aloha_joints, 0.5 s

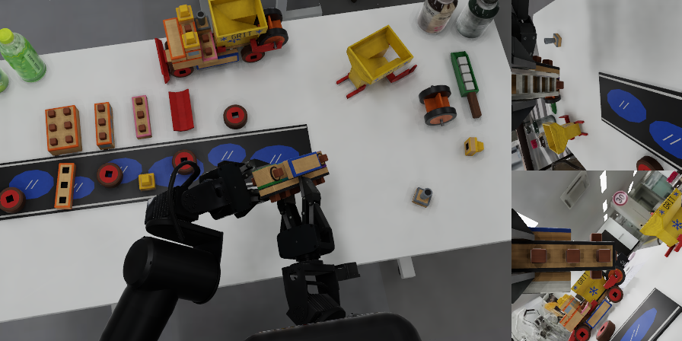R joints 14 -17 47 -116 -151 -32 41, 395 -63 181, 100 -3 -1, 2 77 -64, 31. L joints -8 19 -31 -120 157 -40 60, 419 -11 183, 30 -73 -61, 95 19 24, 31. Camera 140 51 1113, 30 -5 -95, -16 -99 0
[-0.141, 0.334, -0.533, -2.087, 2.737, -0.704, 1.043, 0.29, 0.240, -0.293, 0.818, -2.028, -2.627, -0.555, 0.709, 0.29]

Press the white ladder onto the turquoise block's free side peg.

[-0.137, 0.332, -0.529, -2.089, 2.744, -0.688, 1.040, 0.00, 0.241, -0.295, 0.821, -2.029, -2.629, -0.556, 0.702, 0.00]
